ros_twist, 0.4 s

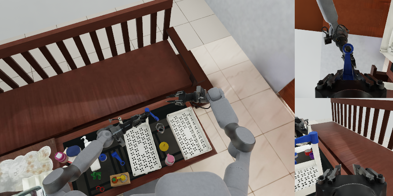R 649 -82 251, 16 89 -42, 99 -17 0, 29. L 542 39 285, 48 -87 2, -10 -8 -99, 23. Camera 65 52 1461, 44 -1 -90, -3 -100 -1

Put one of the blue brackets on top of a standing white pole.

right_twist: {linear: {x: 0.000, y: 0.000, z: 0.000}, angular: {x: 0.00, y: 0.00, z: 0.00}}
right_gripper: {position: 0.030}
left_twist: {linear: {x: 0.000, y: 0.000, z: -0.014}, angular: {x: 0.00, y: 0.00, z: 0.00}}
left_gripper: {position: 0.000}
